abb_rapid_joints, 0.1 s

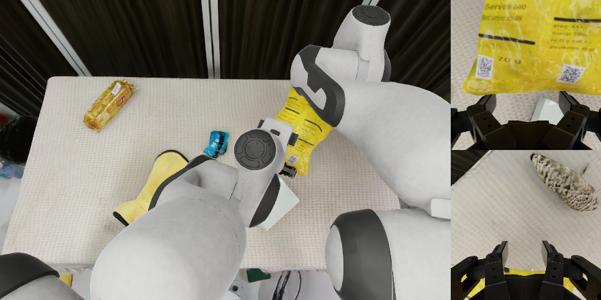R joints 9 42 -11 -86 8 127 -14, 709 -252 98, -1 -2 -100, -58 -82 2, 45. L joints -44 25 8 -126 -21 170 -40, 521 -109 88, 26 -21 -94, -40 -91 9, 82. Camera 252 -5 849, 37 2 -93, 8 -100 0
T_ROB_R: MoveAbsJ [8.9,42.3,-10.7,-86.2,7.5,127.0,-13.8], vmax, fine, tool0;
T_ROB_R: g_MoveTo 44.7;
T_ROB_L: MoveAbsJ [-43.9,25.3,7.5,-125.7,-20.8,169.8,-40.3], vmax, fine, tool0;
T_ROB_L: g_MoveTo 81.9;

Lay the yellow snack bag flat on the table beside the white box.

T_ROB_R: MoveAbsJ [7.8,36.2,-10.1,-96.4,7.8,131.8,-19.3], vmax, fine, tool0;
T_ROB_R: g_MoveTo 44.8;
T_ROB_L: MoveAbsJ [-53.7,24.9,13.4,-127.0,-18.2,172.2,-49.7], vmax, fine, tool0;
T_ROB_L: g_MoveTo 82.2;
